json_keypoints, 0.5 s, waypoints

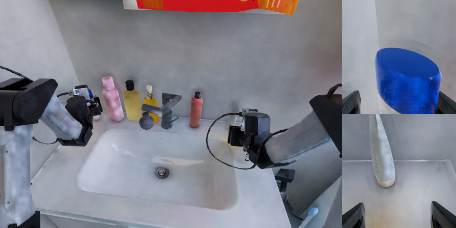R 443 -247 57, 88 -4 -48, -4 -100 1, 65. L 528 394 111, 92 39 -5, 39 -92 1, 69. Camera -79 -21 554, 77 7 -63, 8 -100 0
{"right": {"points": [337.9, -241.9, 114.6, 444.8, -204.9, 56.3, 441.2, -289.4, 57.5]}, "left": {"points": [417.6, 348.2, 116.1, 545.4, 353.2, 111.2, 510.9, 435.6, 109.9]}}

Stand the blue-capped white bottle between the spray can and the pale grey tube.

{"right": {"points": [268.0, -301.9, 185.4, 372.4, -243.5, 125.8, 372.3, -360.9, 126.4]}, "left": {"points": [432.8, 351.4, 108.4, 560.7, 353.5, 99.9, 527.5, 437.3, 99.4]}}
